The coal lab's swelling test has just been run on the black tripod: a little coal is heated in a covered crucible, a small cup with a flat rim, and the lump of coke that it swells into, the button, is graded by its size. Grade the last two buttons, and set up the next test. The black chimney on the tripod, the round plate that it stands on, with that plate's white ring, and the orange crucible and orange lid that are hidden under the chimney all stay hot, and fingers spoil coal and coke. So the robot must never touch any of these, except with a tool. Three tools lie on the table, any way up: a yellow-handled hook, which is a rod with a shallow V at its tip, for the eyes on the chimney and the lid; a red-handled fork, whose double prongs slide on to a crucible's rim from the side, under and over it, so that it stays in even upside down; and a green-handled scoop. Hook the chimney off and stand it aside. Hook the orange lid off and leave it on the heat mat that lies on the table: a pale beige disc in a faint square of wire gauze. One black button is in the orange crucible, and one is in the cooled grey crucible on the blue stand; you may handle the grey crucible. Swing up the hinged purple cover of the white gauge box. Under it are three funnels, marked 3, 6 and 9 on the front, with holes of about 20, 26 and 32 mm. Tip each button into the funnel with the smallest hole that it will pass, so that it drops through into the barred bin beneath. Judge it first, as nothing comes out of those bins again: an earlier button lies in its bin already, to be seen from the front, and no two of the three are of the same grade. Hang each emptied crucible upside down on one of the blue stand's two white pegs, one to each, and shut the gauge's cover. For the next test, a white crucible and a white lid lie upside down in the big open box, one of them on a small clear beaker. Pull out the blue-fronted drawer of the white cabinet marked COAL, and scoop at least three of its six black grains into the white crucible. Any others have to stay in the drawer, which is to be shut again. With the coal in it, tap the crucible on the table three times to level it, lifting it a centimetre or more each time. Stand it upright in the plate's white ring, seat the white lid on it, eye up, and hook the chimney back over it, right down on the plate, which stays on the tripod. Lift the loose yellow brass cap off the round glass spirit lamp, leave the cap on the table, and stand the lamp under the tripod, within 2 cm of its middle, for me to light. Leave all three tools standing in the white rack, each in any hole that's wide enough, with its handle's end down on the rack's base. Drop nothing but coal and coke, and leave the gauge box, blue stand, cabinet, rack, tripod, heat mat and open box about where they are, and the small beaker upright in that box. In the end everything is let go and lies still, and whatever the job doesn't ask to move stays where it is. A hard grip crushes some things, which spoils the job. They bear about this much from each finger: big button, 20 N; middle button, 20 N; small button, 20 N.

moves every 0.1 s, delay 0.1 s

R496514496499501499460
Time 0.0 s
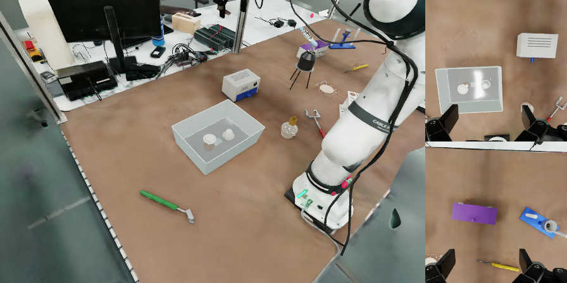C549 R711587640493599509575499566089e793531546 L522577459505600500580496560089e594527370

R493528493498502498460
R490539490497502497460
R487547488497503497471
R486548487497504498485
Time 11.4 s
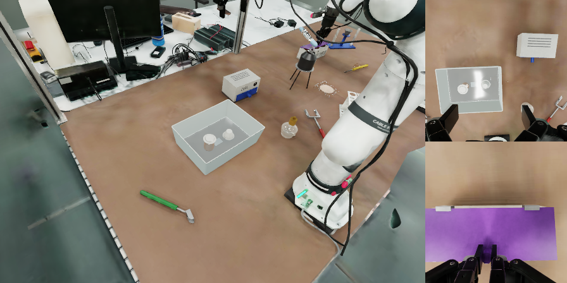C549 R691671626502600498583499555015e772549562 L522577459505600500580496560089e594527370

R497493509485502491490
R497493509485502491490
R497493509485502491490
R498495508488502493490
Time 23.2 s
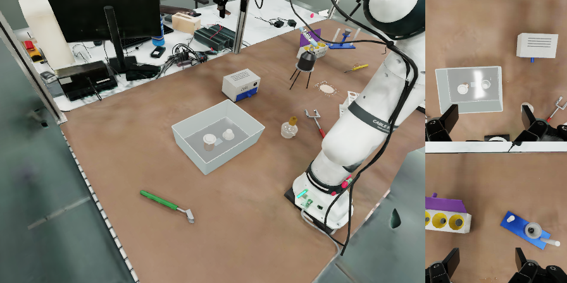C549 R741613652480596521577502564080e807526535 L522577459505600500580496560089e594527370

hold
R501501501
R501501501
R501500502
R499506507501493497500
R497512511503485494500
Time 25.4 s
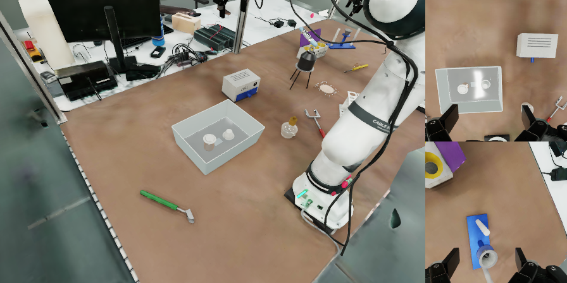C549 R739634667499593537484464592080e798531550 L522577459505600500580496560089e594527370

R502525512510475487500
R504525511511475487500
R505524510511476486500
R506524509511477486500
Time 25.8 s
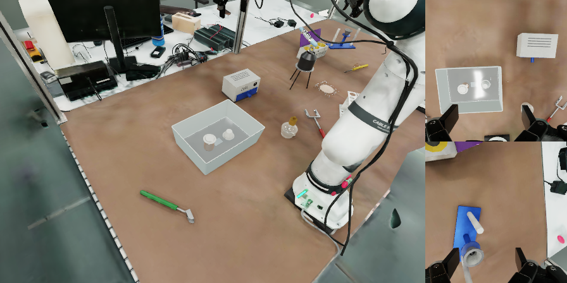C549 R740639669502589546461458582080e798532551 L522577459505600500580496560089e594527370

R506524508511479486500
R506524507512481486500
R507524505512482485500
R508524504512482485500
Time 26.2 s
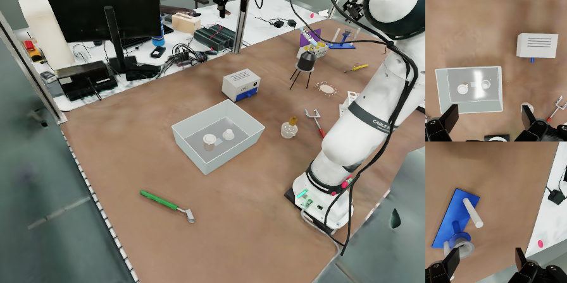C549 R743644671504581559437457565080e797533552 L522577459505600500580496560089e594527370

R509523502511483484500
R511523500511484483500
R513522498511485482500
R516521497511487480500
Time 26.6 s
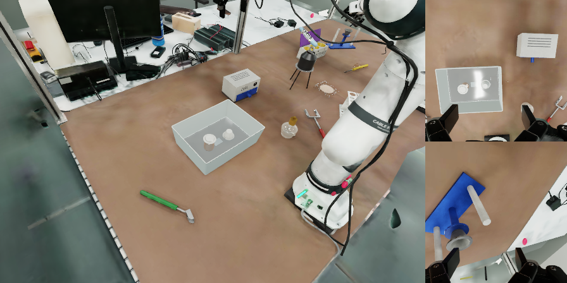C549 R746649670506571570420461546080e795533553 L522577459505600500580496560089e594527370

R519519495511488479500
R520518493511489478500
R521517492510490478500
R520516492509492480500
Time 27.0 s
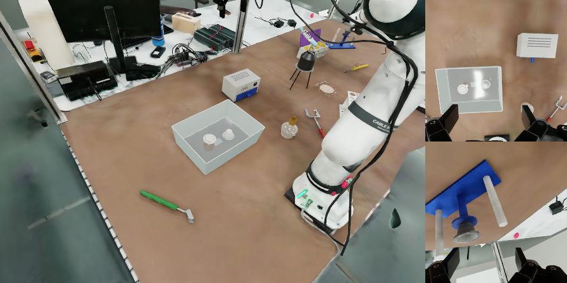C549 R751653668509560579408475530080e793534552 L522577459505600500580496560089e594527370

R518514493508493483500
R512511496505496489500
R511510497504497490500
R510509498504497491500
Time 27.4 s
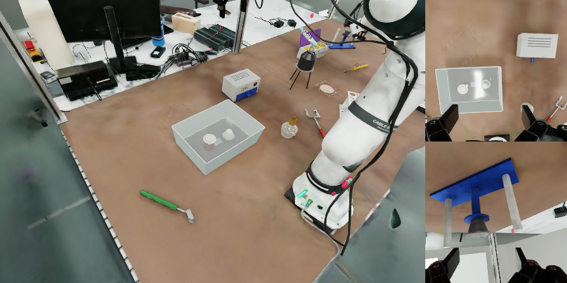C549 R755656665512552584403487522080e792534552 L522577459505600500580496560089e594527370

R511509498504497490500
R511510497504497490500
R511511497503497490500
R510511498503497491500
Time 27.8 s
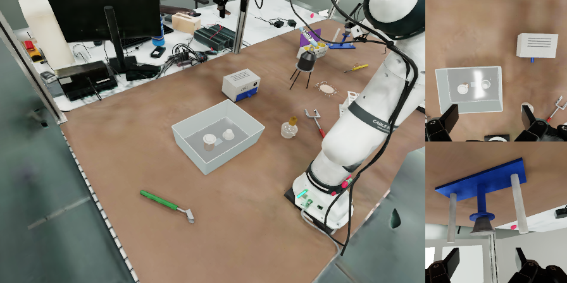C549 R757656664513548587402494519080e792534551 L522577459505600500580496560089e594527370

R508510499502498493500
R506509501501499495500
R505508502500499496500
R504507503500500497500
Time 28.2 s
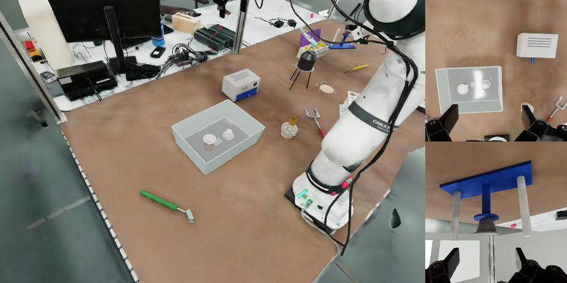C549 R759657663514545588401498516080e791534551 L522577459505600500580496560089e594527370

R504507503
R504507502
R504507502
R504507502
R504507502
R504507502
R503507502
R502506502
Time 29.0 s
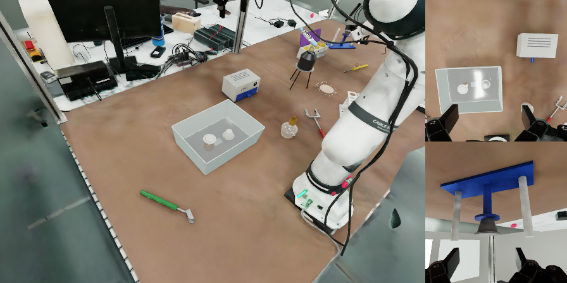C549 R759658663514545588401499517080e791534552 L522577459505600500580496560089e594527370

R500504502
R499501502
R499500502
R499499503
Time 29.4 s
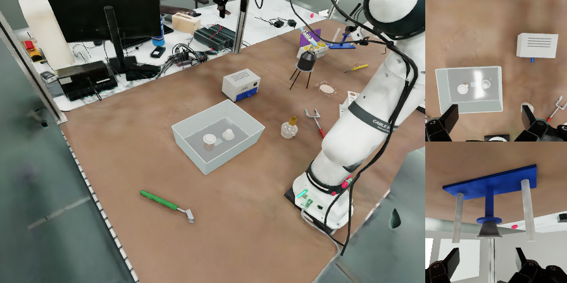C549 R760659663515545588401500517080e790535552 L522577459505600500580496560089e594527370

R499499503
R499499503
R498499502
R498499502
R498499502
R499499503
R499499503
R503503512
R508507522
R509511527
R509515529
R506517526
